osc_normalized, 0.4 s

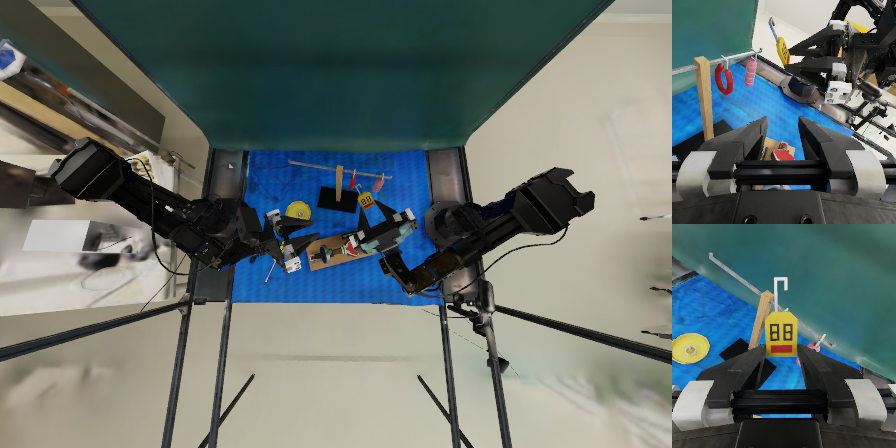R -20 -80 338, 89 29 -35, 40 -86 32, 33. L -78 64 339, 39 -89 -25, -84 -45 31, 28. Camera -158 7 802, 20 0 -98, 1 -100 0

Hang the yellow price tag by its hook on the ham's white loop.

[-0.190, 0.359, -0.156, 0.040, -0.199, 0.308, 0.34, -0.001, -0.004, -0.004, -0.006, -0.002, -0.005, 0.09]
